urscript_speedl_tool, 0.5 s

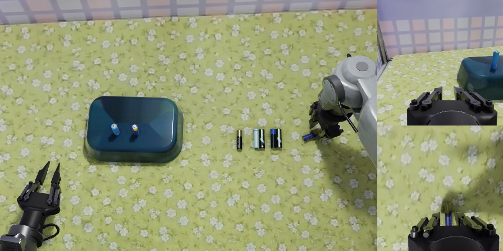R 311 1203 379, -3 100 0, 37 1 -93, 30. L -313 1152 280, 14 34 93, 99 0 -15, 25. Camera 1223, 0 95 31, 100 0 0

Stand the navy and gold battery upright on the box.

speedl(in_tool([0.001, 0.001, 0.003, 0.00, 0.00, 0.00]), a=5) # right
rq_move(169) # right
speedl(in_tool([0.000, 0.000, 0.000, 0.00, 0.00, 0.00]), a=5) # left
rq_move(184) # left
